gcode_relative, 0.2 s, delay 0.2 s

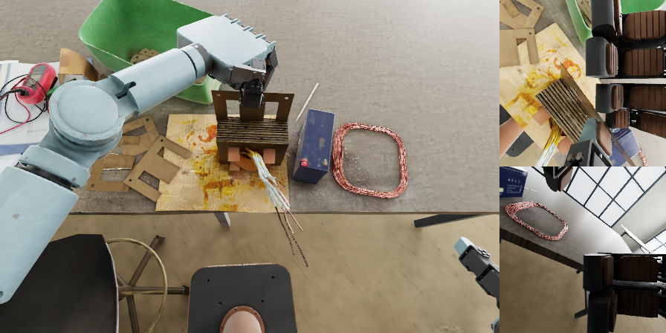R 277 -422 177, 80 0 -60, 0 100 0, 145, tips -79 -43 124, -125 -204 91, -101 -217 86, -14 -82 62, 5 -92 53. L 568 -43 188, -24 6 -97, 92 -32 -24, 0, tips -70 85 97, -67 102 101, -37 86 74, -12 83 62, 8 92 54. Camera 282 -20 562, 36 -4 -93, -4 -100 2

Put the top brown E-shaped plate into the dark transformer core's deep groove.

T2 G91 G1 X1.2 Y0.6 Z-10.5 A0.3 B-2.2 C0.0 S0.0
